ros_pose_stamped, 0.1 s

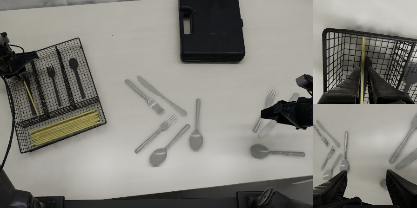R 234 -331 145, 24 49 -84, -5 -85 -52, 59. L 426 411 31, 0 0 -100, 44 -90 0, 12. Camera -2 0 849, 37 -3 -93, -3 -100 2
right_pose: {position: {x: 0.2343, y: -0.3314, z: 0.1450}, orientation: {x: -0.956, y: 0.056, z: -0.112, w: 0.264}}
right_gripper: {position: 0.0593}
left_pose: {position: {x: 0.4260, y: 0.4106, z: 0.0306}, orientation: {x: -0.974, y: -0.229, z: 0.001, w: 0.000}}
left_gripper: {position: 0.0122}

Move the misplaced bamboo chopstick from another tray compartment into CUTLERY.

right_pose: {position: {x: 0.2346, y: -0.3312, z: 0.1451}, orientation: {x: -0.956, y: 0.057, z: -0.112, w: 0.265}}
right_gripper: {position: 0.0595}
left_pose: {position: {x: 0.4257, y: 0.4112, z: 0.0110}, orientation: {x: -0.974, y: -0.228, z: -0.004, w: 0.001}}
left_gripper: {position: 0.0117}
